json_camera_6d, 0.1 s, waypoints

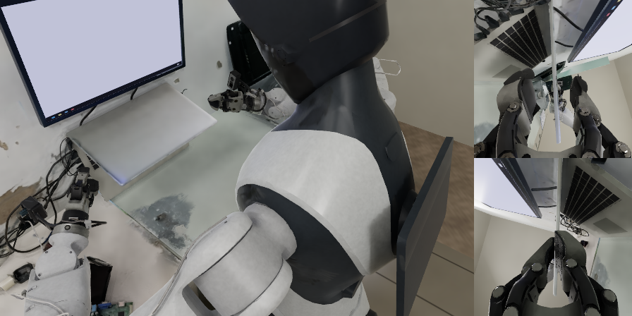R -94 -203 1092, -98 -5 -21, -20 60 77, 0. L -395 48 819, -9 -79 60, 19 -61 -77, 40. Camera 786, 0 -74 -67
{"right": {"position": [-0.094, -0.203, 1.092], "rotation": [-0.088, -0.796, 0.599, -0.196, 0.603, 0.773], "gripper": 0.000}, "left": {"position": [-0.395, 0.048, 0.819], "rotation": [-0.977, -0.050, -0.206, 0.194, -0.606, -0.772], "gripper": 0.040}}

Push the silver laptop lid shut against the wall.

{"right": {"position": [-0.087, -0.206, 1.066], "rotation": [-0.075, -0.773, 0.630, -0.063, 0.634, 0.771], "gripper": 0.000}, "left": {"position": [-0.383, 0.068, 0.790], "rotation": [-0.978, -0.046, -0.206, 0.190, -0.617, -0.763], "gripper": 0.040}}
